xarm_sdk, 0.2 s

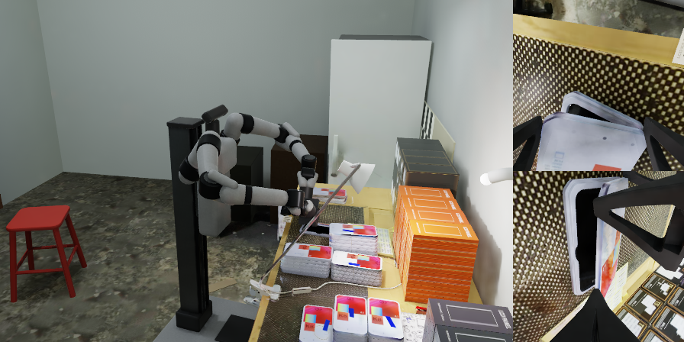R 504 -101 88, 14 69 -71, -4 72 70, 0. L 437 -21 40, 2 -38 -92, -25 89 -38, 86. Base. Camera 836 -1656 863, -32 88 -34, 94 35 0
right.set_servo_cartesian([504.5, -101.3, 87.7, 135.4, 7.4, 175.8])
right.set_gripper_position(0)
left.set_servo_cartesian([437.3, -21.4, 39.7, -157.9, -4.2, -166.3])
left.set_gripper_position(809)
base.move(0.0, 0.0, 0.0)

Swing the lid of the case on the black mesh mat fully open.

right.set_servo_cartesian([507.1, -93.7, 86.4, 134.0, 5.5, 177.4])
left.set_servo_cartesian([436.8, -15.6, 44.8, -149.8, -6.2, -166.8])
left.set_gripper_position(712)
